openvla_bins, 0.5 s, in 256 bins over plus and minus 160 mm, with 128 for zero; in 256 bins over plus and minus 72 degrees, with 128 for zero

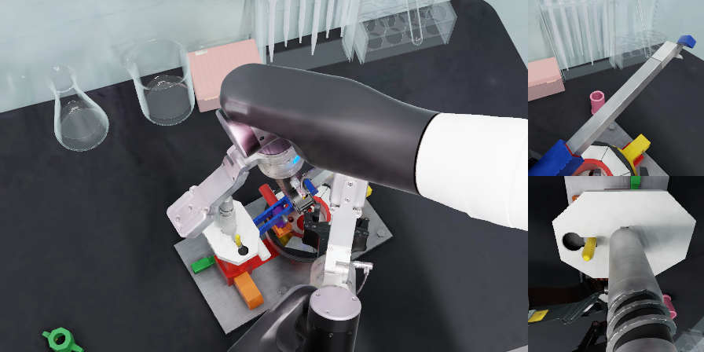R 39 26 1026, 15 35 92, -52 -77 38, 18. L 103 57 1106, 11 -48 87, 99 12 -6, 48. Camera 1089, 0 -44 -90

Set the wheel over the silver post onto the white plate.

128 128 128 128 128 128 0 128 129 134 128 128 128 178
